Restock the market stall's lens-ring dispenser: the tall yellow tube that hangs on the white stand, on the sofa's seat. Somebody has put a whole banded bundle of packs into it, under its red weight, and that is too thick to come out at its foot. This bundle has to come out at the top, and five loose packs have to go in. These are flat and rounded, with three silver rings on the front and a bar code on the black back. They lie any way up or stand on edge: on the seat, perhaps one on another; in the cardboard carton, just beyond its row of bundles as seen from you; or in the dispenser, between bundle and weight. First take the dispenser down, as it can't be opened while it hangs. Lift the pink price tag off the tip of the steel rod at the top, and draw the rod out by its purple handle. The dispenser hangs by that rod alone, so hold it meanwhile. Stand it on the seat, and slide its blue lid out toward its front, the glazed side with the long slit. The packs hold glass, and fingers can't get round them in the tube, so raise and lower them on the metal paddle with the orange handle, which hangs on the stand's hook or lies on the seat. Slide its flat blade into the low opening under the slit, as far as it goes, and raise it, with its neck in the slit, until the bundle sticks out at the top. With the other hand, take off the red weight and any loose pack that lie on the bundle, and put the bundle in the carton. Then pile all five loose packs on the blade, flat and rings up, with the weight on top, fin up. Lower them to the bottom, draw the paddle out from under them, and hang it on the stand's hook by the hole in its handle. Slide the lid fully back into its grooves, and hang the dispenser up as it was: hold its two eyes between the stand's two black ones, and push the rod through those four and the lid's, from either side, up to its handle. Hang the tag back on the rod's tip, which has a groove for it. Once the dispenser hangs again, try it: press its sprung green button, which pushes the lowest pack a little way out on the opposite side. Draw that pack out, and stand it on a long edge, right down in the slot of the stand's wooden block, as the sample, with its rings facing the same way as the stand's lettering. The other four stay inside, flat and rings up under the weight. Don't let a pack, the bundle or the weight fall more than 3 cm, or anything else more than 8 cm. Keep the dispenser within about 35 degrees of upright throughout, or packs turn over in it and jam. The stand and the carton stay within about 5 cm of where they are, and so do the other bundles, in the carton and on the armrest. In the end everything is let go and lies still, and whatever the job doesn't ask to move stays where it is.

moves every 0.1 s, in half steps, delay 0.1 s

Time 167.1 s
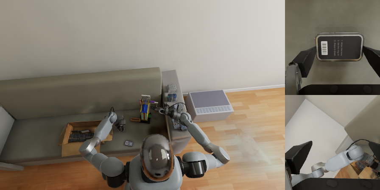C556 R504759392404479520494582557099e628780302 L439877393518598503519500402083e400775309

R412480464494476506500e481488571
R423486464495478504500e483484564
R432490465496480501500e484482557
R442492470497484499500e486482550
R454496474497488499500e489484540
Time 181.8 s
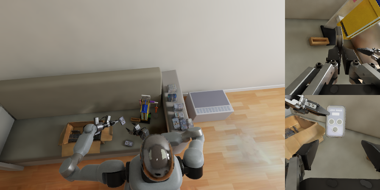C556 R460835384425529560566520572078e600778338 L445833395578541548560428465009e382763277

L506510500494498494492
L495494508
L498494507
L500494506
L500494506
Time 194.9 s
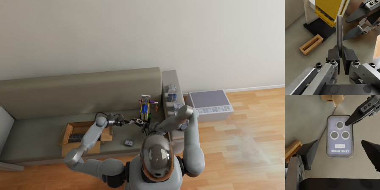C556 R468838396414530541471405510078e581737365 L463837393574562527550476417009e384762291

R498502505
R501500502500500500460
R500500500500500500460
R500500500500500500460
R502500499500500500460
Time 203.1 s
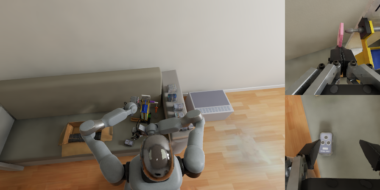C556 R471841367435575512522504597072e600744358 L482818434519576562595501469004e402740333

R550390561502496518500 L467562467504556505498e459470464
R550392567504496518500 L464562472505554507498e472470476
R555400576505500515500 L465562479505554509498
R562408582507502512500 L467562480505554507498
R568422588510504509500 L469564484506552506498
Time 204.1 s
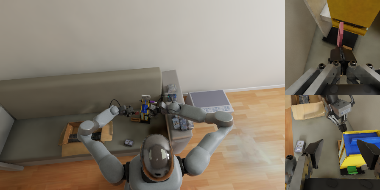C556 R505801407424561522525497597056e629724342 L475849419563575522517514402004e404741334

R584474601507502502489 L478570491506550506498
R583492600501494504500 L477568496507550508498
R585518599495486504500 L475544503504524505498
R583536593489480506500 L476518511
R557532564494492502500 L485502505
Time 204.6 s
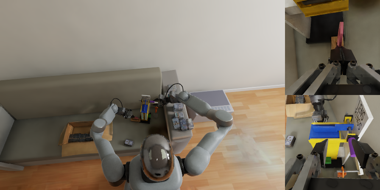C556 R523800428418556510513500599045e627724343 L473862417565576504485518403004e416752341

R530514536 L496500501
R501500504
hold
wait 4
L501524502497494499498
L501548504495488498498
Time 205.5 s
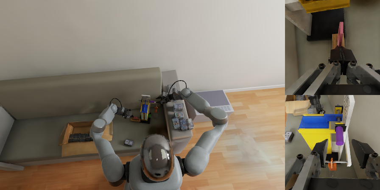C556 R526802432419557512515500599045e623726347 L472863418565576505488518402004e417754341

L504556499496492499498
L501548502
L498530505
L496522501
L499510503
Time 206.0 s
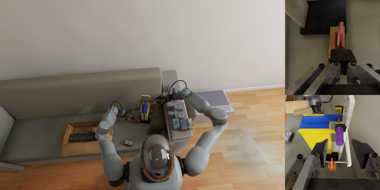C556 R526802432419557512515500599045e623726347 L472873418565576506491516402004e423761341

L504504501
L504502499
L503502497
L503502497
L503502497
L503502497
L503502497
L503502497
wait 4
L501502497500500500522
L499502498500500500522
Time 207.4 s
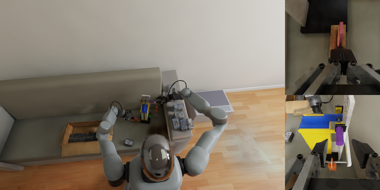C556 R526802432419557512515500599045e623726347 L473874418565575506491516402007e424762341

L496500501500500500516
L494496506
L498496507
L499496504
L499496504
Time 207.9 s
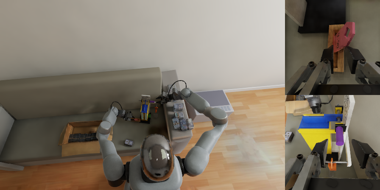C556 R526802432419557512515500599045e623726347 L473874417565576506491515402024e420760339

L485462501
L474428499499496498500
L485410495505478490500
L516416479508462482500
L546430456506456476540
L564436460508452474540e413492406
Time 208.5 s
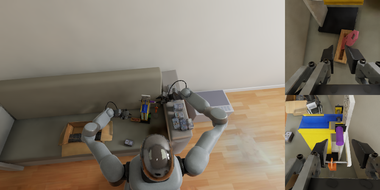C556 R526802432419557512515500599045e623726347 L468855418566568530521521405035e400749328

L566436459509450471540e430508408
L562438458509448471540
L563434456508450474529
L565430455508450474515
L568422452509450473500
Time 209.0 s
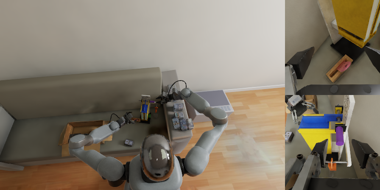C556 R526802432419557512515500599045e623726347 L478838413553549569571519432094e388751311

L572418446508452476500
L574414447506454476500
L579408448508454474500e539574509
L573410448508452476500e561594520
L571414449508452476500
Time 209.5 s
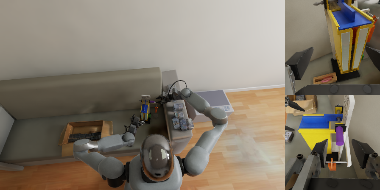C556 R526802432419557512515500599045e623726347 L492816402521534592597507476094e393763310

L549448470505476483500
L521486488500498494500
L494500502
hold
hold
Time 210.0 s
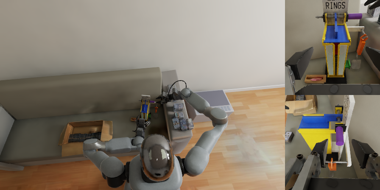C556 R526802432419557512515500599045e623726348 L498810398514531594599500486094e402773314

hold
L500508523
L503514548
R479516506500498500491 L502516563
R457532511497498499491 L502516565e522514513
R454536508497498499494 L502516559e521514510
R467530508 L501520549
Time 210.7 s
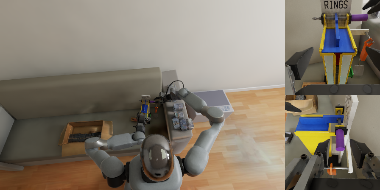C556 R519806433419558510513500599037e619728351 L500813412514531594599500485094e405774317

R476524509 L504518541
R476520504 L504512539
R486510503 L503504525
R496504501 L499502509
R501500502501500502464 L501500502500500500460
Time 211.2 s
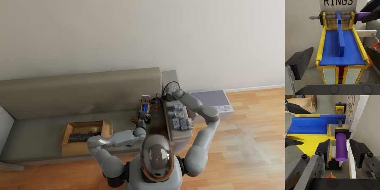C556 R515810434419558511513500599037e614730353 L500817419513531594599500486094e408775319

R501500502501500502464 L503498501500500500460
R500500500500500500476 L503498501500500500460
R500498500500500500484 L501498502500500500460
R500498500500500500484 L501498502500500500460
R500500500500500500484 L501498502500500500460
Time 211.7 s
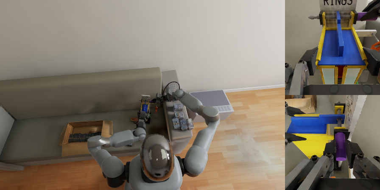C556 R515811435419558511513500599018e614731353 L501817419514531594599500486069e408775319

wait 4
R500498500 L500496500
R500496500 L500494500
R510496498 L500494500
R520498497 L500496500
R526498497 L498496501
R525498497 L498496501
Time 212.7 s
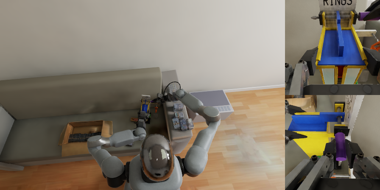C556 R518810434419558511514500599018e616730352 L501816419514532594599500485069e408775319

R525498497 L500496500
R525498497 L498496501
R518498498
R506498500
hold
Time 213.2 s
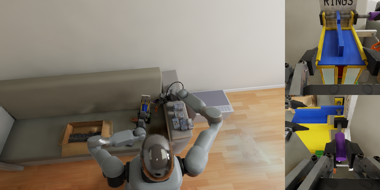C556 R522810433419558511514501599018e619730350 L500816419513532594599500486069e408775319

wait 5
R518500498
R537500495
R547500494
R543500495
R543500495
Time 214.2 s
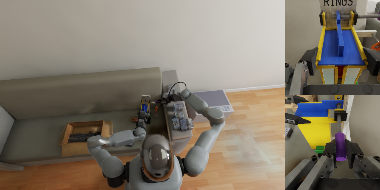C556 R530810432419558511513500599018e621729348 L500816419514532594599500486069e408775319

R545500494
R528500496
R508502499
hold
hold
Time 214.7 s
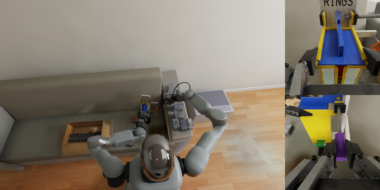C556 R536810432419558511513500599018e624729346 L500816419514532594599500486069e408775319

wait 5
R515500499
R526500497
R535502496
R535502496
R533502497
R535502496
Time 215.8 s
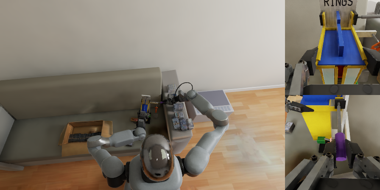C556 R542810431419557511513500599018e626729345 L500816419514532594599500486069e408775319

R523502498
R511502500
hold
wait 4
R495482457501510504490 L498500482
R486464416501520508490 L495500463
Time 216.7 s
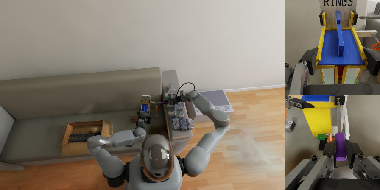C556 R545809429419557515518499598018e631728338 L500815418514531594599500486069e407775318

R466462383501524508490 L476506445500490500490
R440466375501524508490 L458512437498480501490
R413486372500532506490 L426514437496464501490
R397506382499540504490 L422508439497458499490e515554448
R387530375497538503490 L422504439497456497490e524566436
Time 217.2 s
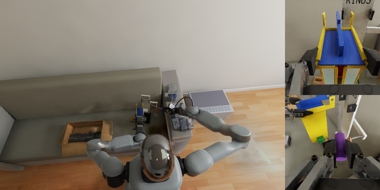C556 R534805405427553544550498586018e645727319 L485815405490529595599501510069e409782308

R394544383497540503490 L416508439497456497490
R409572395494532502490 L417516443497456499490
R420594408494524502490 L415532442495454498490e604612330
R449618436494518500490e442598557 L437568461493466498490e584568384
R465630451493512498490e445600537 L460592483494478500490
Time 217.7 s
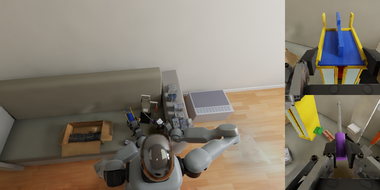C556 R514825384442553562573500568018e637741328 L464818393455530584588499547069e424803282

R483632472497514497490 L485600499496490501490
R480630475497512497490 L496596508e546520462
R483636472497510497490 L502584506e552522456
R484634474497510497490 L501576496494498500490
R489634474496512495490 L501550497
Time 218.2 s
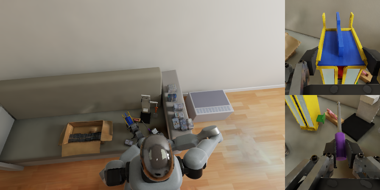C556 R509858377450556566580501560018e622764333 L462838395451530582586500551069e433808273

R487630477499512496490e438590476 L506532498e526508478
R493602486499506498490e456568473 L505516496e528508473
R504576499 L505514492
R504546511 L504508494
R499536504 L507506495
